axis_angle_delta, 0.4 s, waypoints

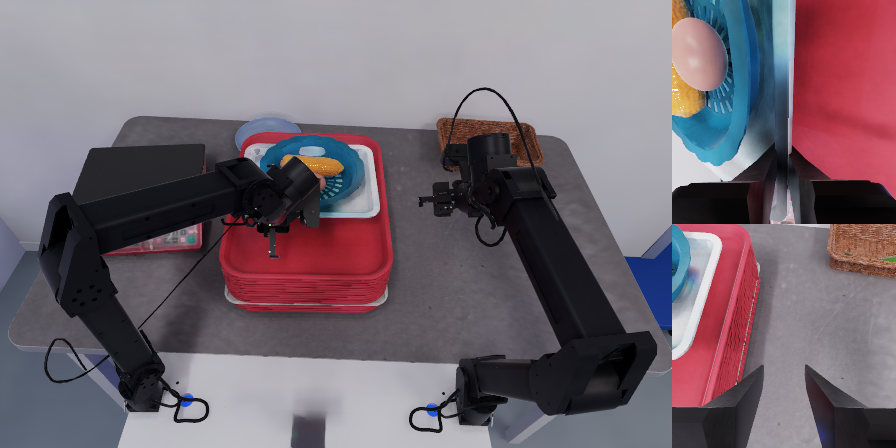R 306 -253 247, 64 9 -77, 13 -99 0, 37. L 308 90 182, 60 5 -80, -80 -4 -60, 5. Camera -273 -23 840, 65 -1 -76, 3 -100 4

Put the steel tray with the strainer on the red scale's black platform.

right gripper: 3.7
left position: 2.8 14.2 2.1; rotation: -0.11 -0.38 0.92 0.9; gripper: 0.0
